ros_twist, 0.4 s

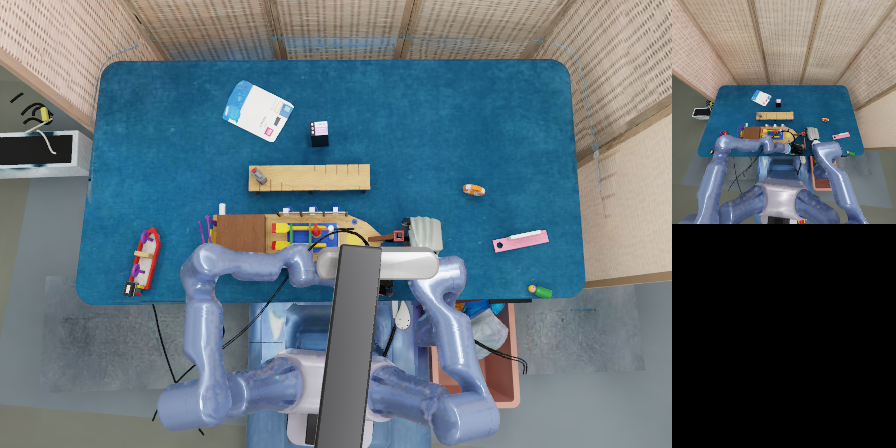R 369 -162 73, -5 49 -87, 99 12 2, 11, tips -31 88 127, -29 123 128, -28 83 92, -42 84 79, -72 98 93. L 281 -146 130, 32 -91 25, 2 -26 -97, 12, tips 16 86 121, 13 122 122, 15 85 84, 29 85 71, 58 99 87. Camera 167 9 1422, 17 1 -99, 6 -100 0

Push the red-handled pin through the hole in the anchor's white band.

right_twist: {linear: {x: -0.002, y: 0.000, z: 0.002}, angular: {x: 0.00, y: 0.01, z: 0.00}}
right_gripper: {position: 0.000}
right_thumb: {thumb_x: 0.000, thumb_y: 0.000, thumb_z: 0.000}
right_index: {index_x: 0.000, index_y: 0.000, index_z: 0.000}
right_middle: {middle_x: 0.000, middle_y: 0.000, middle_z: 0.000}
right_ring: {ring_x: 0.000, ring_y: 0.000, ring_z: 0.000}
right_little: {little_x: 0.000, little_y: 0.000, little_z: 0.000}
left_twist: {linear: {x: 0.000, y: 0.000, z: 0.000}, angular: {x: 0.00, y: 0.00, z: 0.00}}
left_gripper: {position: 0.000}
left_thumb: {thumb_x: 0.000, thumb_y: 0.000, thumb_z: 0.000}
left_index: {index_x: 0.000, index_y: 0.000, index_z: 0.000}
left_middle: {middle_x: 0.000, middle_y: 0.000, middle_z: 0.000}
left_ring: {ring_x: 0.000, ring_y: 0.000, ring_z: 0.000}
left_little: {little_x: 0.000, little_y: 0.000, little_z: 0.000}
